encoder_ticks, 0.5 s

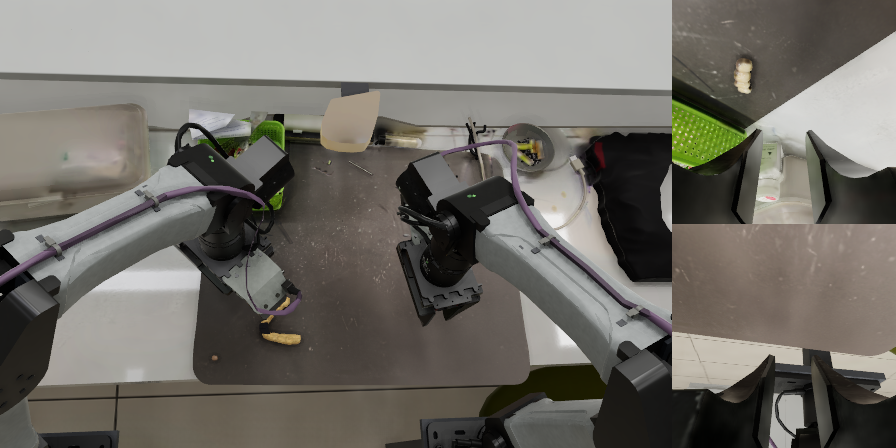R joints 25 86 56 -63 0 13, 176 -221 81, -5 -2 -100, 20 -98 0, 30. L joints -44 112 82 -62 0 92, 281 89 63, -2 1 -100, -70 72 2, 35. Camera 0 0 853, 37 -11 -92, -4 -99 10
2328,3027,2689,1328,2045,2193,30,1549,3318,2983,1346,2051,3097,35

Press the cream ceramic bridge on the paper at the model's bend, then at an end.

2323,3002,2687,1333,2044,2168,30,1522,3369,3035,1354,2051,3157,34
